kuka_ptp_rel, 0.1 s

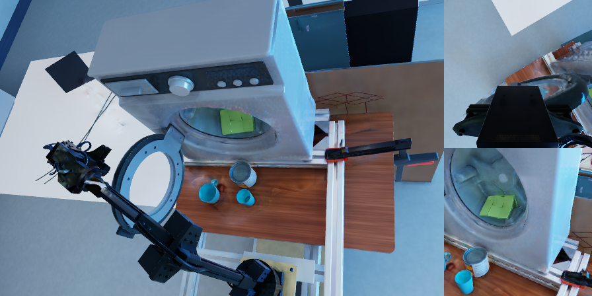R joints 61 7 -26 -1 91 0, 177 317 351, 16 27 -95, 87 -49 0, 0. Camera 3 -250 918, 34 42 -84, 17 -91 -38

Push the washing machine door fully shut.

PTP_REL {A1 -0.19, A2 -1.72, A3 2.55, A4 0.00, A5 -1.05, A6 0.05}
